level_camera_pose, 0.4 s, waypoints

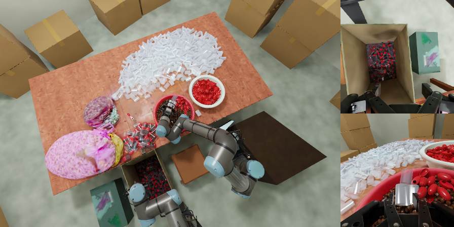R -7 1233 442, 20 54 82, 93 16 -33, 45. L -219 1132 -166, -20 98 -7, -92 -21 -32, 88. Camera 1349, 0 96 29, 100 0 0
R498808361520554582593516467045 L445783209480598493408479468088

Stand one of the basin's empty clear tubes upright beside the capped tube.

R498812363520554582593516467046
